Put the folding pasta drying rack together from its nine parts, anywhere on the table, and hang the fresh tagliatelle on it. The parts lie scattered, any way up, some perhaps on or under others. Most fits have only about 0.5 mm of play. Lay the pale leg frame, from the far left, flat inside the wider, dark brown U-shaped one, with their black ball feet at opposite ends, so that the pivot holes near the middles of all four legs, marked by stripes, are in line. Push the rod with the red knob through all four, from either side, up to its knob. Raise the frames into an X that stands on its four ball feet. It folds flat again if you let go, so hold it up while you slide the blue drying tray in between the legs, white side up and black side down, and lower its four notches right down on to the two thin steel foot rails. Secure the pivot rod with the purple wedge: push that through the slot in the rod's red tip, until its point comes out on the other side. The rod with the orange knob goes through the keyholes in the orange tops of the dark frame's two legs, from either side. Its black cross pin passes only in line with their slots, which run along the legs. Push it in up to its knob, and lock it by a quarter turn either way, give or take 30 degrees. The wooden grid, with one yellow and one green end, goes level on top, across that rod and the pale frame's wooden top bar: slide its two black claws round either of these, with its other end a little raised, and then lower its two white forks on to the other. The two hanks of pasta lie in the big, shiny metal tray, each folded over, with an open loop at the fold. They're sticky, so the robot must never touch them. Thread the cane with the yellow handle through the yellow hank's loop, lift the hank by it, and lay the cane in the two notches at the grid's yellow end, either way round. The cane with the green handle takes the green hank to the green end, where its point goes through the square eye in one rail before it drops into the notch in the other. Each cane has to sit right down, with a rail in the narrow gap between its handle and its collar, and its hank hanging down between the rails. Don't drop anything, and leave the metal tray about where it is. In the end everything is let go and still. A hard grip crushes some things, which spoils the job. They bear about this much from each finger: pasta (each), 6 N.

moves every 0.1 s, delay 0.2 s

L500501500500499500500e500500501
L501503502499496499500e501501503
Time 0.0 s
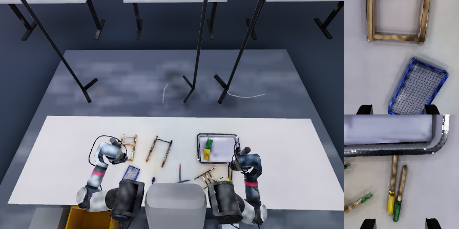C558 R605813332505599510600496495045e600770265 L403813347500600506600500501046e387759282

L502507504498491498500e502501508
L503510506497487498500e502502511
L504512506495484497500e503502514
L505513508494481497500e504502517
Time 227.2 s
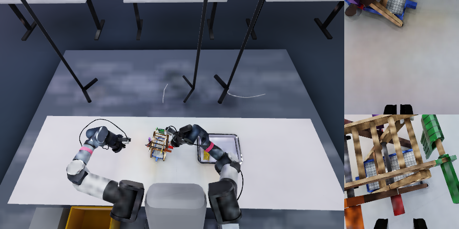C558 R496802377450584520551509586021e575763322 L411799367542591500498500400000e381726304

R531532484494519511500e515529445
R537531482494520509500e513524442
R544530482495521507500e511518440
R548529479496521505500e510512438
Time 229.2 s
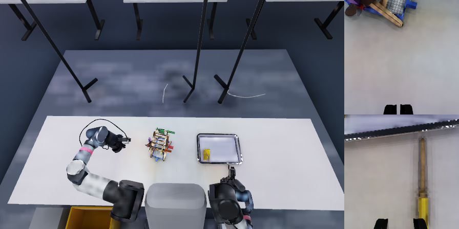C558 R592834316502586551599505486021e581758223 L411799367542591500498500400000e381726304

R509496492e498493494
R503498497e499497498
hold
hold
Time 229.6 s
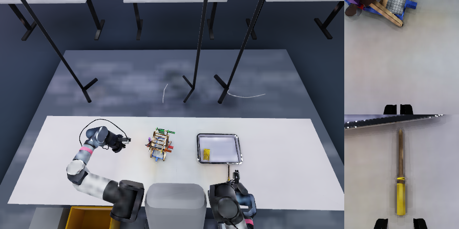C558 R598832310508587549599500483021e580754220 L411799367542591500498500400000e381726304

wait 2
R500506501500500500509
R500512502500500500509
R500515503500500500505
R500513504
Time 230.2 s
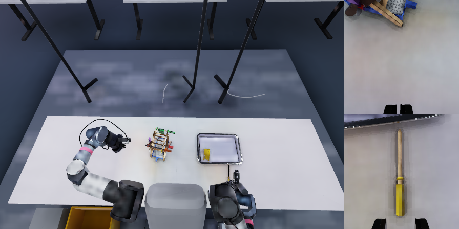C558 R598834310508587549599500483027e580755220 L411799367542591500498500400000e381726304

R499512503
R499511502
R499511502
R500510502
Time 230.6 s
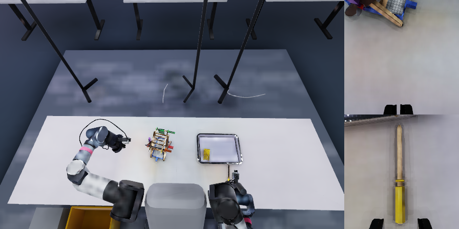C558 R598839312509587549598500483030e579758222 L411799367542591500498500400000e381726304

R500508502
R500507502
R499507502
R499507501
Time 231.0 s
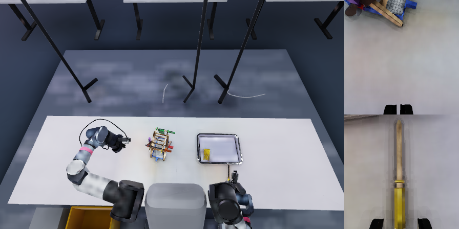C558 R599842312508587549598500483030e579760223 L411799367542591500498500400000e381726304

R499506501
R500505501
R500505502
R500505501
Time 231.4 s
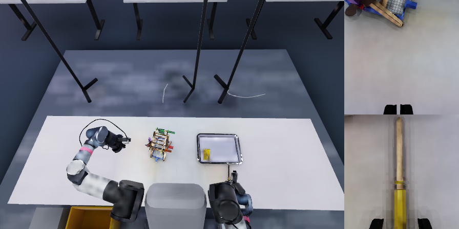C558 R598845313509587549598500483030e579761225 L411799367542591500498500400000e381726304

R499504501
R499504501
R499504501
R500503501
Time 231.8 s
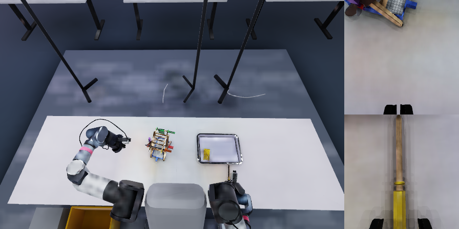C558 R599846313509587549598500483030e579762225 L411799367542591500498500400000e381726304

R500503500
R499503501
R499503501
R499503501e504499502
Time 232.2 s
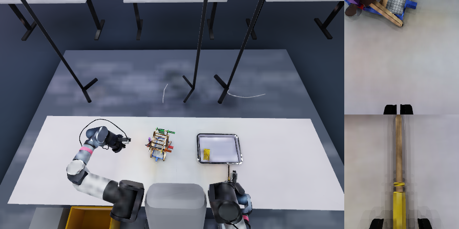C558 R599847313509587549598500483030e579762226 L411799367542591500498500400000e381726304

R500504500
R500503500
R500503501
R500503501
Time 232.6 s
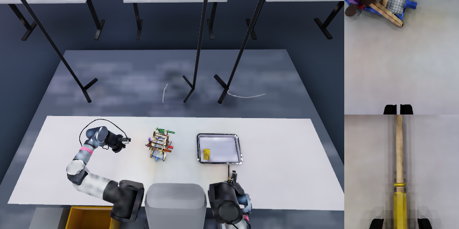C558 R598848314508587549598500482030e580762226 L411799367542591500498500400000e381726304

R500503500
hold
hold
hold
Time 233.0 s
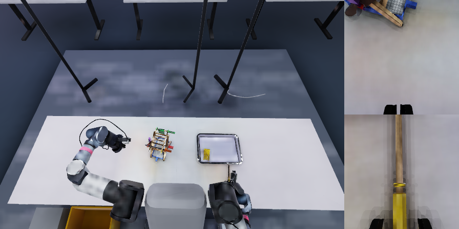C558 R599849314508587549598500482030e580763227 L411799367542591500498500400000e381726304

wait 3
R500500501500499500470
R500500500500499500470
R499500500500500500485
R499500500500500500487
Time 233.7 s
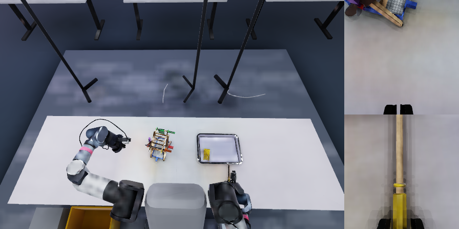C558 R599849314508587549599500483015e580763227 L411799367542591500498500400000e381726304

R500500500500500500487
R500500500500500500487
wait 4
R500486500
R500471500
R502459500
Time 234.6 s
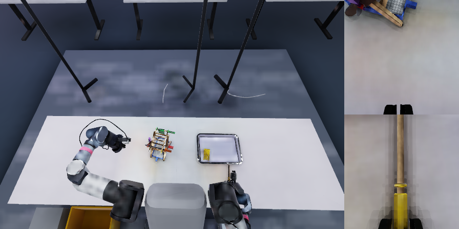C558 R598848314508587549599500484014e581762226 L411799367542591500498500400000e381726304

R502453500
R502451500
R502451499
R502472500
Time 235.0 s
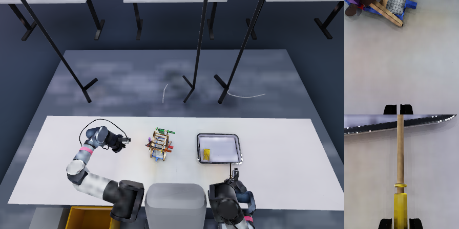C558 R598832314508587549599501483014e583756222 L411799367542591500498500400000e381726304

R502492500
hold
hold
R501500503e501501501
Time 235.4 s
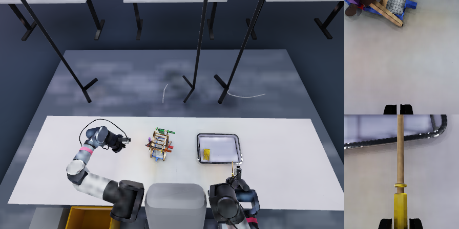C558 R598822314508586550599500484014e585751220 L411799367542591500498500400000e381726304

R501502511503499499490e505504505
R500504524506497498490e510507511
R498505535509496497490e515511518
R496504546512493496490e520513524
R491503553513490495490e523514531
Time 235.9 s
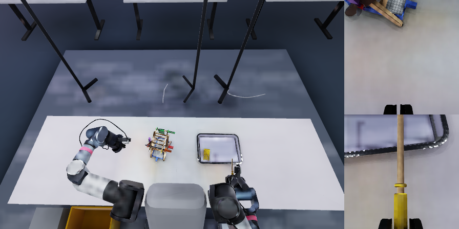C558 R599823321509583555599499486014e588753224 L411799367542591500498500400000e381726304

R486500560515488494490e525514537
R480497564517484494490e526512542
R473494564517480494490e526508547
R468491561517477493490e526504550
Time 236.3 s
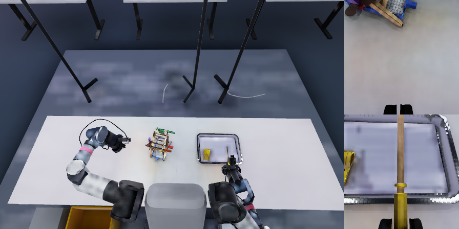C558 R595824344505569572600493500014e597758237 L411799367542591500498500400000e381726304

R463489555517473492490e524499553
R462490545514470490490e522494553
R464494534511468489490e520488552
R471498524508468488490e517483551
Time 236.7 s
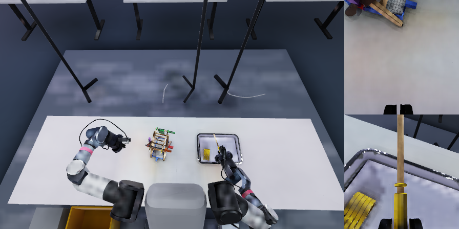C558 R581820368483550585593479531014e608759257 L411799367542591500498500400000e381726304

R483504514504469485490e514478547
R497508506499470483490e512475543
R513511500496473482490e509473537
R528512496494477480490e507472531
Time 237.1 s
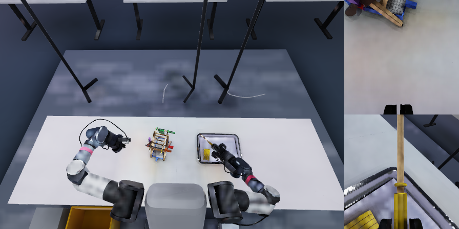C558 R571820376454549574564461566014e615752277 L411799367542591500498500400000e381726304

R539510494491482481490e506472526
R546506494490487481490e504473520
R547502494491491483490e503476515
R543499494493494486490e502480510
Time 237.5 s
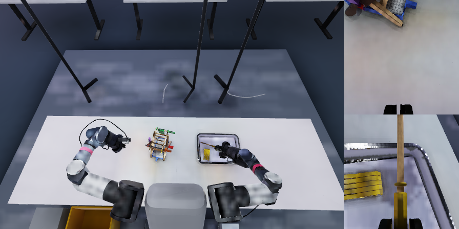C558 R583825374450570551528457586014e618741290 L411799367542591500498500400000e381726304

R534498495495497489490e502486507
R521498497497498494490e501492504
R508499499e500497502
hold
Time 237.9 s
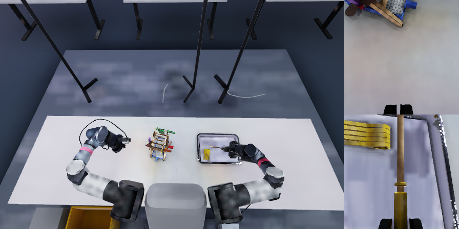C558 R598825371460582540514462592013e619733294 L411799367542591500498500400000e381726304

hold
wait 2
R503505499
R506511499
R505514498
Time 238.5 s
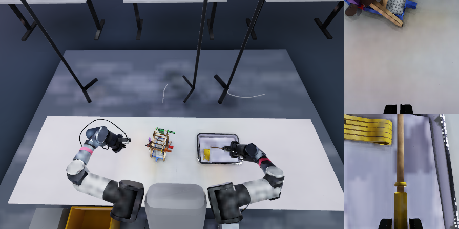C558 R600825371461583539513463592013e619733294 L411799367542591500498500400000e381726304

R505513498
R506512499
R506513499
R506513499
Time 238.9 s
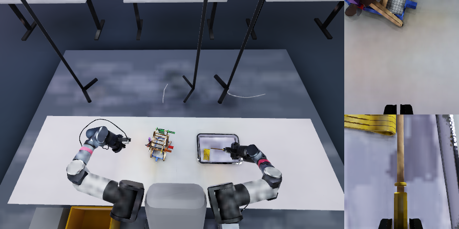C558 R602830370461583539512463592013e618737295 L411799367542591500498500400000e381726304

R505512499499501500490
R504512499
R502513500
R500515499
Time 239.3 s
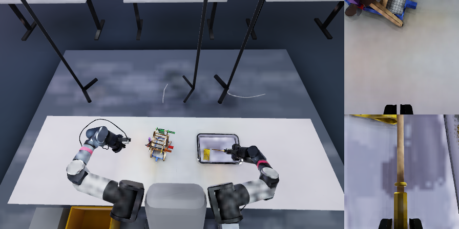C558 R605835370461584539513463592013e616742295 L411799367542591500498500400000e381726304

R500515500
R501514501
R500509501
R493505502
